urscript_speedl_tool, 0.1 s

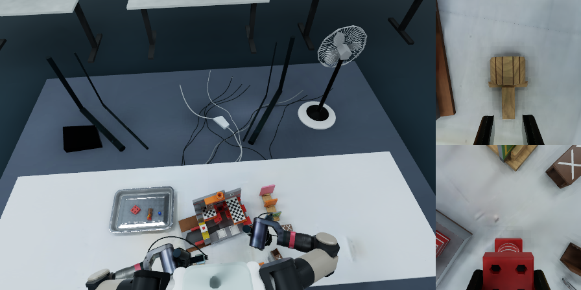R 193 1341 370, 15 97 21, 81 0 -58, 40. L -159 1372 235, 26 96 7, 25 0 -97, 26. Camera 1426, -1 82 57, 100 2 0

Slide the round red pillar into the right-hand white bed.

speedl(in_tool([-0.028, -0.030, -0.004, 0.13, -0.05, -0.30]), a=5) # right
rq_move(255) # right
speedl(in_tool([0.000, 0.000, 0.000, 0.00, 0.00, 0.00]), a=5) # left
rq_move(110) # left
